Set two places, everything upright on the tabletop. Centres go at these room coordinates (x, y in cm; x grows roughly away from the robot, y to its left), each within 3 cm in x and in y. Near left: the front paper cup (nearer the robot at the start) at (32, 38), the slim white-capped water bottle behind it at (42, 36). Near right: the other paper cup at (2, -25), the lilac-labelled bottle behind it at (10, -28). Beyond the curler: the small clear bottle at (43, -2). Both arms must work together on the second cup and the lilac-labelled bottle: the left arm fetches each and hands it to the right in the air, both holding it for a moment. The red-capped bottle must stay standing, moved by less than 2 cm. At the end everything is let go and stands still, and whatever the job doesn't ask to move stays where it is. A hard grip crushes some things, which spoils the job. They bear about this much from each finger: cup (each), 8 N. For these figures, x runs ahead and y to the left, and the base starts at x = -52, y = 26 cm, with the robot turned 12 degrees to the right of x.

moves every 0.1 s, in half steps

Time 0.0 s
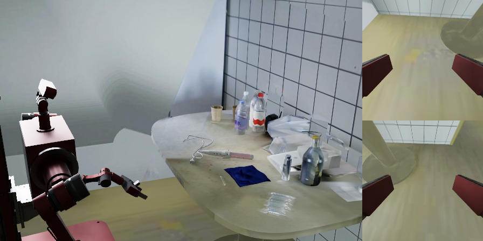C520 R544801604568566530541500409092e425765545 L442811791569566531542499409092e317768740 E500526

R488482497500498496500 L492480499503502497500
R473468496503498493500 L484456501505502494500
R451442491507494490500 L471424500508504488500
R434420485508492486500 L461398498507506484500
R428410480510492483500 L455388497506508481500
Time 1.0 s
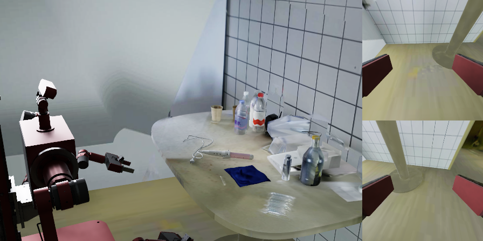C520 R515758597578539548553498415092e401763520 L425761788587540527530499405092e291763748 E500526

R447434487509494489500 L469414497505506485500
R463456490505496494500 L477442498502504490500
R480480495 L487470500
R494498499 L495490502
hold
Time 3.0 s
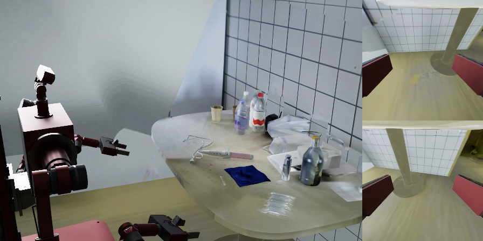C520 R508735595579534551555499416092e395745513 L421736788590534526528499404092e285744751 E500526

R500464500e498464499 L500464500e502464501
R500464500e498464499 L500464500e502464501
R500464500e498464499 L500464500e502464501
R500464500e498464499 L500464500e502464501
R500464500e498464499 L500464500e502464501
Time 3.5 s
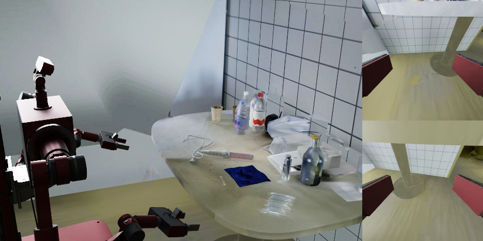C520 R508726595579534551555499416092e395737513 L421727788590534526528499404092e285735751 E500526

R500464500e498464499 L500464500e502464501
R500464500e498464499 L500464500e502464501
R500464500e498464499 L500464500e502464501
R500464500e498464499 L500464500e502464501
R500464500e498464499 L500462500e502464501
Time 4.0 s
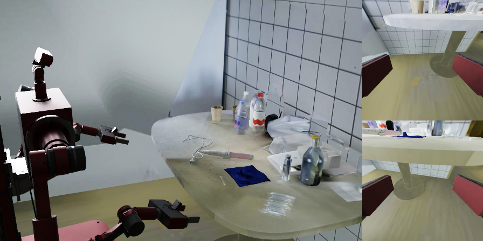C520 R508717595579534551555499416092e395728513 L421718788590534526528499404092e285727751 E500526

R500464500e498464499 L500464500e502464501
R500464500e498464499 L500464500e500464500
R499464502e498464499 L500464500e502464501
R500464500e498464499 L500464500e502464501
R500464500e498464499 L500464500e502464501
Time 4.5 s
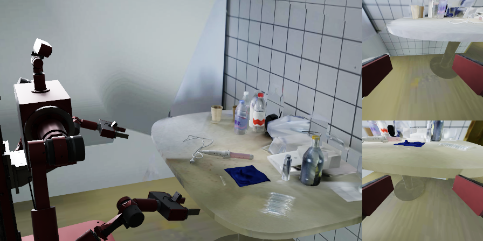C520 R508708595579534551555499416092e395719513 L421709788590534526528499404092e285718751 E500526

R500464500e498464499 L500464500e502464501
R500464500e499464497 L500464500e502464501
R500464500e499464497 L500464500e502464501
R500464500e498464499 L500464500e502464501
R500464500e498464499 L500464500e502464501
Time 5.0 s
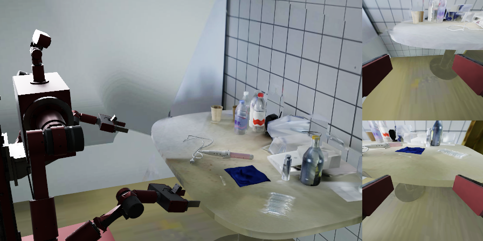C520 R508700595579534551555499416092e395710513 L421701788590534526528499404092e285709751 E500526

R500464500e498464499 L500464500e502464501
R500464500e498464499 L500464500e502464501
R501464498e496462498 L500464500e502464501
R500464500e496462498 L500464500e502464501
R500464500e498464499 L500464500e502464501
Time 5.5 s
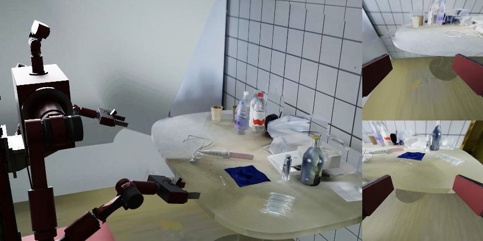C520 R508691595579534551555499416092e395702513 L421692788590534526528499404092e285700751 E500526

R500464500e498464499 L500462500e502464501
R500464500e498464499 L500464500e502464501
R500464500e498464499 L500464500e502464501
R500464500e498464499 L500464500e502464501
R500464500e499464497 L500464500e502464501
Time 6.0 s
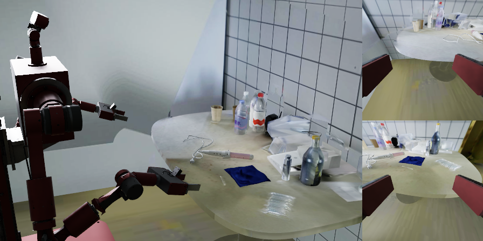C520 R508682595579534551555499416092e395693513 L421683788590534526528499404092e285691751 E500526

R500464500e499464497 L500464500e502464501
R500464500e498464499 L500464500e502464501
R500464500e498464499 L500464500e502464501
R500464500e498464499 L500464500e502464501
R500464500e498464499 L500464500e501464503
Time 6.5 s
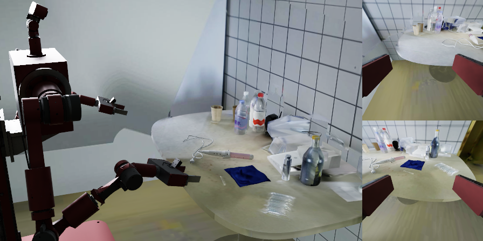C520 R508673595579534551555499416092e395684513 L421674788590534526528499404092e285683751 E500526

R500464500e498464499 L500464500e502464501
R500464500e498464499 L500464500e502464501
R500468500e498468499 L500468500e502468501
R500482500e498482499 L500482500e502482501
R500494500e498494499 L500494500e502494501
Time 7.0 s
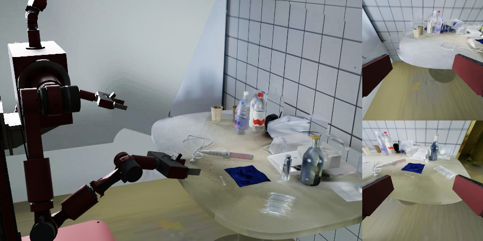C520 R508667595579534551555499416092e395678513 L421668788590534526528499404092e285676751 E500526

Re498498499 Le502498501
Re498498499 Le502500501
Re498498499 Le502500501
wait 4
B505500501
B510500501
B515500500
B518500500
B519500500
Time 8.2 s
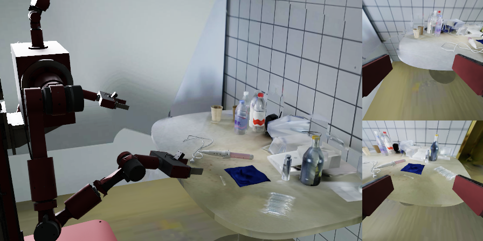C520 R511667596579534551555499416092e398678514 L424668789590534526528499404092e288676753 E500526

B520500500
B520500500
B520500500
B520500500
B519500500
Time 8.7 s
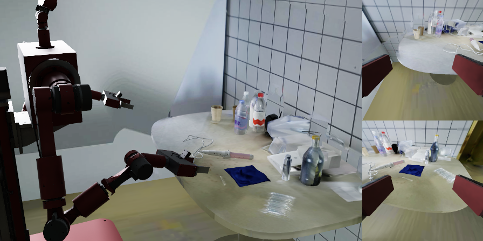C520 R517667599579534551555499416092e404678517 L430668792590534526528499404092e294676755 E500526

B519500500
B519500500
B520500500
B520500500
B520500500
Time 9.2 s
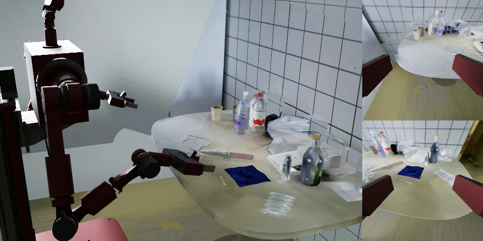C520 R523667601579534551555499416092e410678520 L436668794590534526528499404092e300676758 E500526

B520500500
B520500500
B520500500
B520500500
B519500500
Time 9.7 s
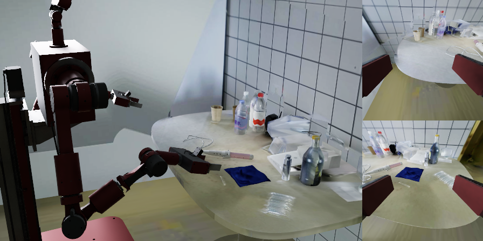C520 R529667604579534551555499416092e416678522 L441668797590534526528499404092e306676761 E500526

B519500500
B519500500
B520500500
B520500500
B520500500
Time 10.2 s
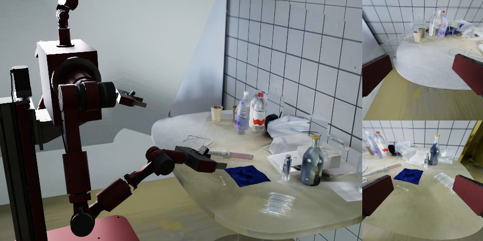C520 R534667607579534551555499416092e421678525 L447668800590534526528499404092e311676763 E500526

B520500500
B520500500
B520500500
B520500500
B519500500
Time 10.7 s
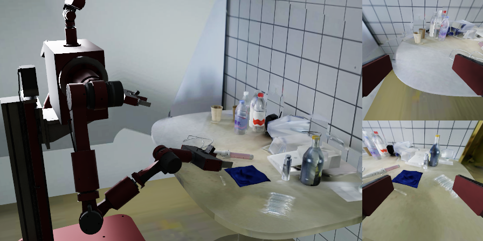C520 R540667609579534551555499416092e427678528 L453668802590534526528499404092e317676766 E500526

B519500500
B519500500
B520500500
B520500500
B520500500
